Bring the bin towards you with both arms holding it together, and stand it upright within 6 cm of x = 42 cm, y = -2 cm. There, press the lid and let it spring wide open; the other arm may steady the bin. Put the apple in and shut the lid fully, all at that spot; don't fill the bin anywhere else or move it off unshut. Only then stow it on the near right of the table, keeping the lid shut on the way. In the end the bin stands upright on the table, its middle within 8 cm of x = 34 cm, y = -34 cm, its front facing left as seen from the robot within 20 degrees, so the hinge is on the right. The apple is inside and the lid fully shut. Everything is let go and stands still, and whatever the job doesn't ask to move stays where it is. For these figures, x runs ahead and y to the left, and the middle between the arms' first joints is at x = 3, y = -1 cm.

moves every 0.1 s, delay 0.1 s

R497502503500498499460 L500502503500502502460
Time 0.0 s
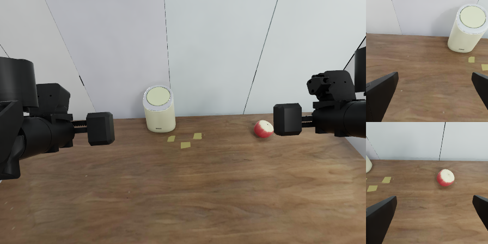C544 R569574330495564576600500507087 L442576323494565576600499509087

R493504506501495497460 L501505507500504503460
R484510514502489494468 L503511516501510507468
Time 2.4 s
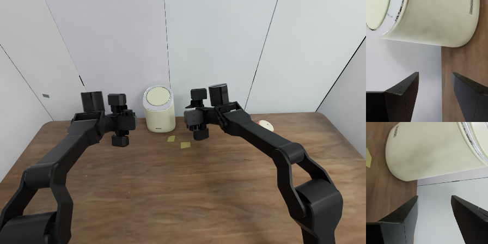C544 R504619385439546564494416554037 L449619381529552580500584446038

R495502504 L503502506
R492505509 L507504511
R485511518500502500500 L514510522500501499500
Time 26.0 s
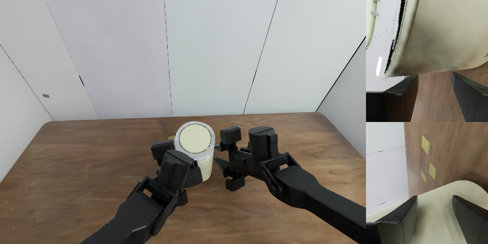C544 R526621338446552567513583446039 L493621330506552585521583448038

R493497495500497501500 L507496499
R493499496500497501500 L507497499
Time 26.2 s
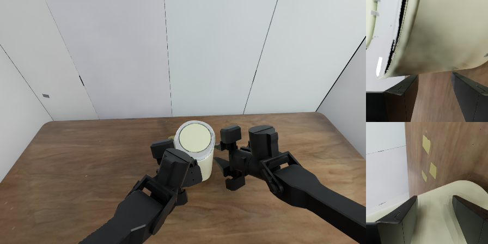C544 R526621338446552566513583446039 L493620330506552585521583448038

R493498496500497501500 L507497499
R493498496500497501500 L507497499
R493498496501497501500 L507497499
R493498496500497501500 L507497499
R493499496500497501500 L507497499
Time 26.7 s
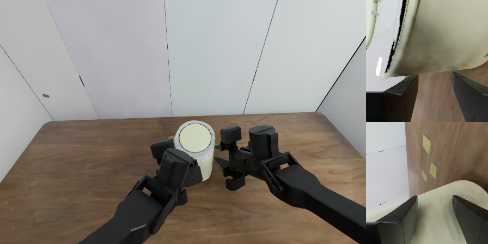C544 R526621338446552567513583446039 L493620330506552585521583448038

R493498496500497501500 L507497499
R493498496500497501500 L507497499
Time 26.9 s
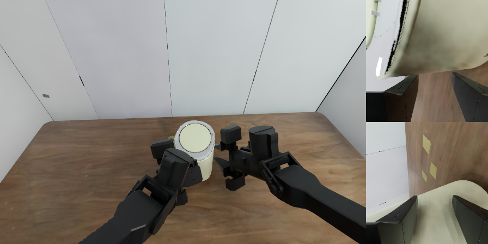C544 R526620338446552567513583446039 L493620330506552585521583448038

R493498496500497501500 L507497499
R493498496500497501500 L507497499
R493498496500497501500 L507497499
R497498494500498501500 L510496499501504499500
R501498493500500501500 L514496499501505499500
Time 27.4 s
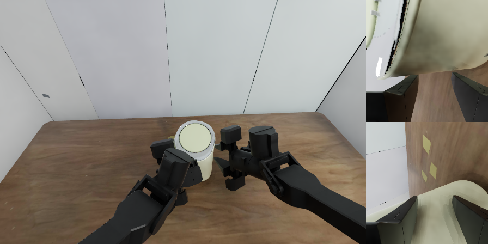C544 R526620338446552567513583446039 L493620330506552585521583448038

R509497490500504502500 L522494499500509499500
R515497487499506502500 L528494499500512499500
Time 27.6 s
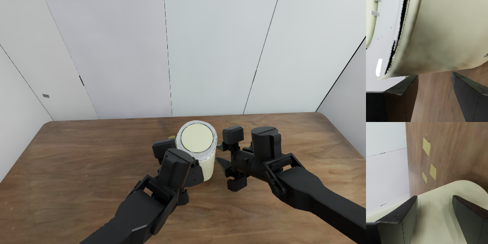C544 R528620337448551568512583446039 L495620330508552585520583447038

R526496483499511501500 L538493499501516499500
R534496481500514501500 L545492499501519499500
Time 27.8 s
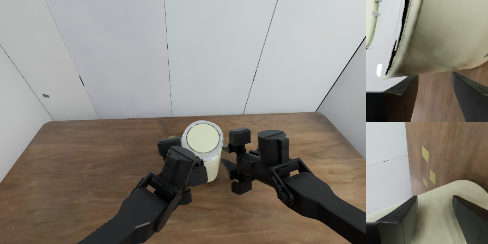C544 R533619335453551572508583445039 L499619330514553584516582446038

R542498478500518502500 L555492499501523499500
R546499476500520502500 L561494498501526499500
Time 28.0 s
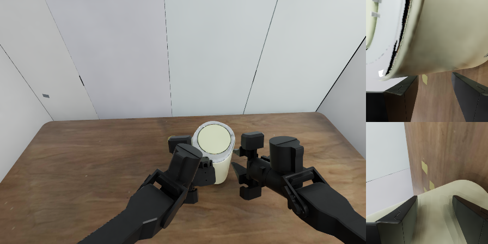C544 R542619332463551577501583445039 L508618331524553581509582444038

R548500476500522502500 L564495497501527499500
R548500476499522501500 L565495497501527499500
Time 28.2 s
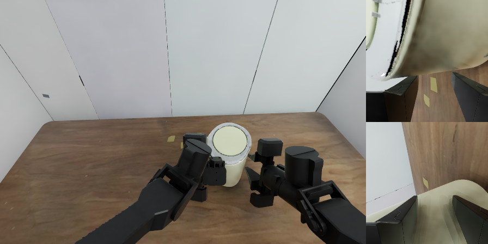C544 R553619327476551582491583446039 L519618332537553576499582443038

R546500477500522501500 L566495496501527500500
R546500478500522502500 L567495495500526500500
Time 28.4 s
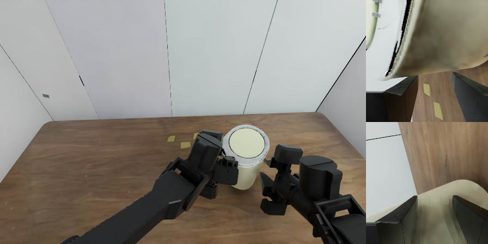C544 R563618322490551585483583448039 L531618333550553569490582444038

R544501479500521502500 L566495494500526500500
R543499480500521501500 L566495493501526499500
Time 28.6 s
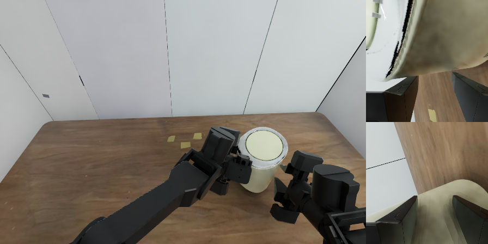C544 R573619318504551586474583451039 L543618334560554560480582446038

R540501482500520501500 L562496492501524499500
R537501484501518501500 L559497491501523499500
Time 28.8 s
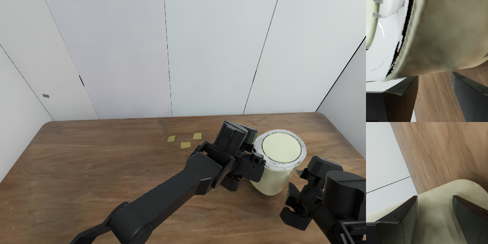C544 R582618314517552584467583456039 L555618334569553550473582450038

R529506488501514501500 L549502491501519500500
R522511491501511501500 L540507491500516499500
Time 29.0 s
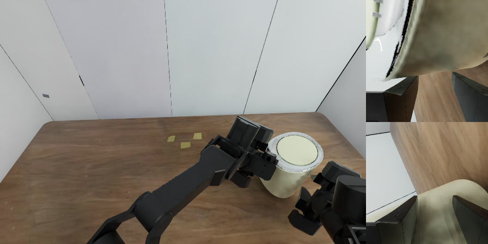C544 R590619310528551581461583461039 L565619334575553540466582454038

R512513495500507501500 L528511491500511499500
R506512498500503501500 L518510492500507499500
